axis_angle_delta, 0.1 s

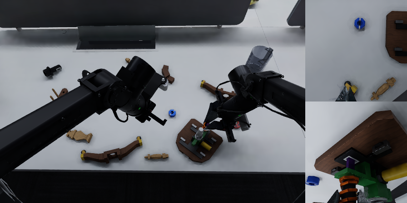R 320 -160 66, -2 50 -87, -100 -6 -1, 20. L 325 34 158, 33 -26 -91, -64 -77 -1, 0. Camera 4 4 707, 54 2 -84, -1 -100 -3

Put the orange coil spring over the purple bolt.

right position: -0.1 0.0 -0.1; rotation: -0.15 0.92 0.36 0.1; gripper: 3.3
left position: 0.0 0.0 0.0
